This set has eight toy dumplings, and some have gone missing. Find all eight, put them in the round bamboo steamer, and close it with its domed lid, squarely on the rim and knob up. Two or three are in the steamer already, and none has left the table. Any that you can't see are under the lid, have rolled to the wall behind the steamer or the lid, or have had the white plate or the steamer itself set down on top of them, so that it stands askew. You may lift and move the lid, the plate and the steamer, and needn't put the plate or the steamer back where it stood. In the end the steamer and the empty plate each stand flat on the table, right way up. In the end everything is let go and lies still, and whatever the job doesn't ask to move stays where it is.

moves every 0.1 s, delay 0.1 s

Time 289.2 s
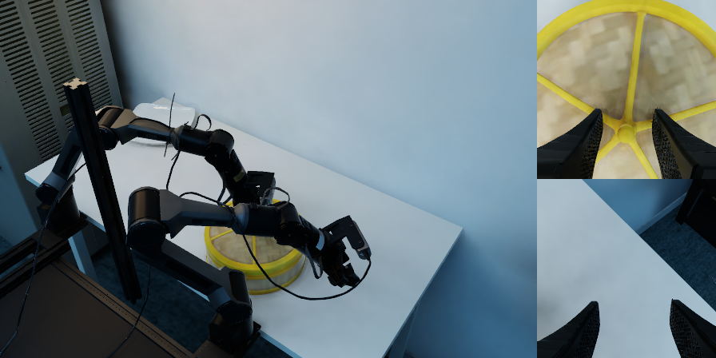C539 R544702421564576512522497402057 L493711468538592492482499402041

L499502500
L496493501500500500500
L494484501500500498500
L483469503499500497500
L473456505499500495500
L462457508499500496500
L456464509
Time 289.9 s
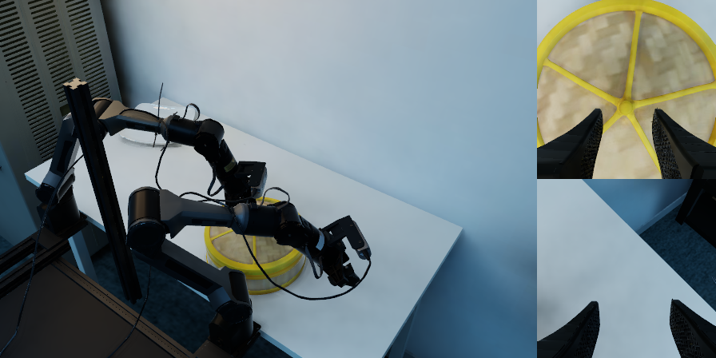C539 R544702421564576512522497402057 L487702469540591491482499402041

L463475507
L471483505
L484490503
L492494502
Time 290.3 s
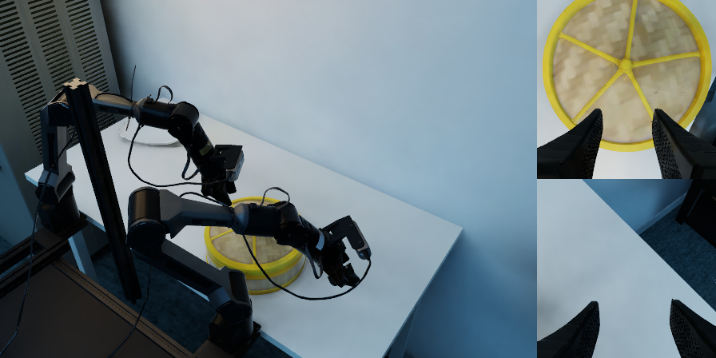C539 R544702421564576512522497402057 L476694471541591491482499402041

L498496501
L499497500
L499497500
L499497500
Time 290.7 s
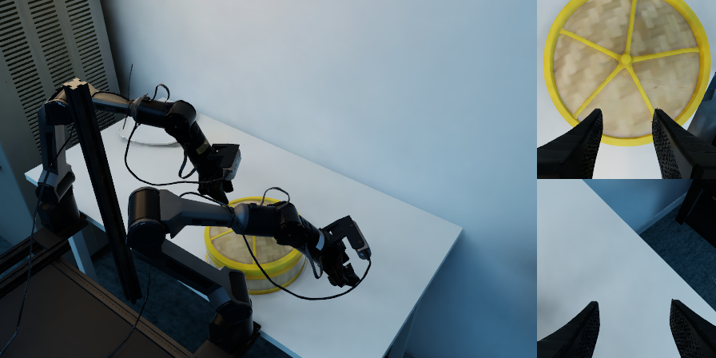C539 R544702421564576512522497402057 L474693472541591491482499402041

L499497500
L500498500
hold
hold
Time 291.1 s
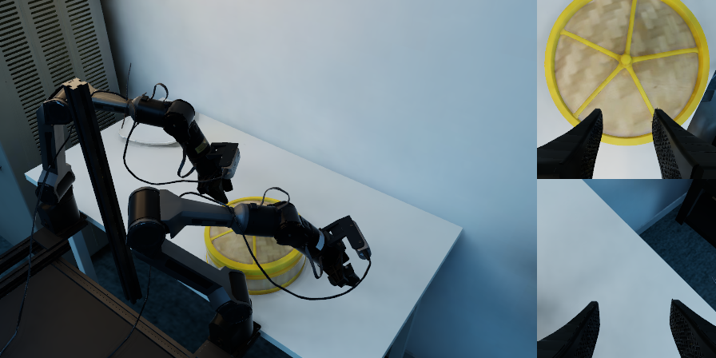C539 R544702421564576512522497402057 L474693472542590491482499402041

hold
hold
hold
hold
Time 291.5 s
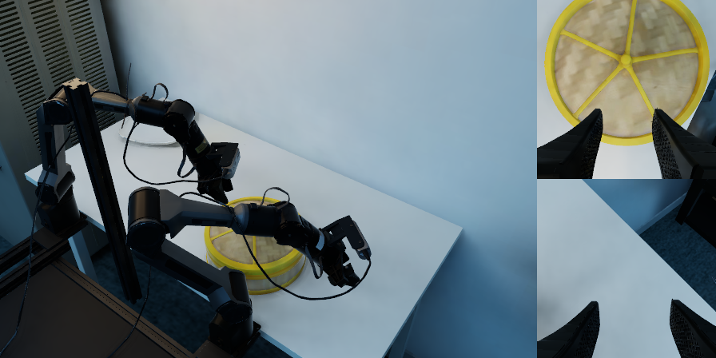C539 R544702421564576512522497402057 L474693472542590491482499402041

hold
hold
hold
hold
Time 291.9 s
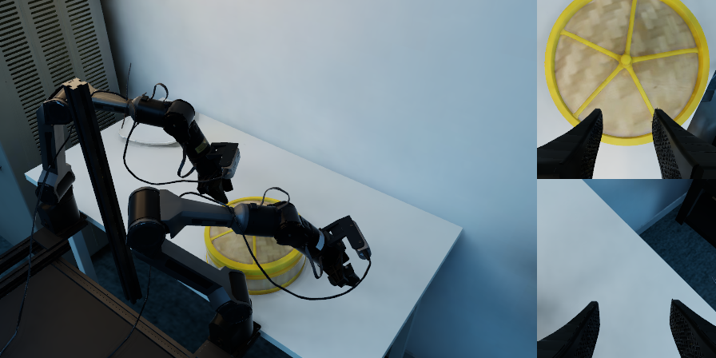C539 R544702421564576512522497402057 L474693472542590491482499402041

hold
hold
hold
hold
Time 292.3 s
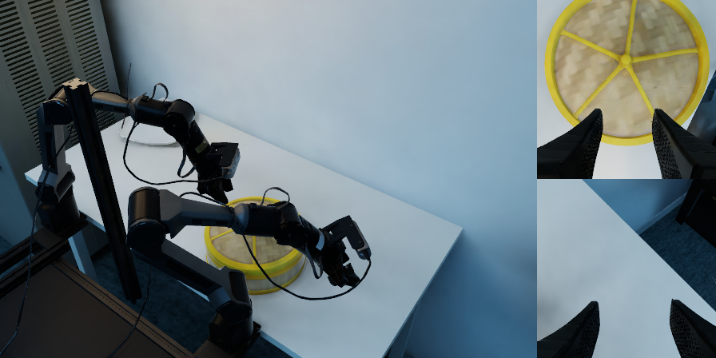C539 R544702421564576512522497402057 L474693472542590491482499402041

done
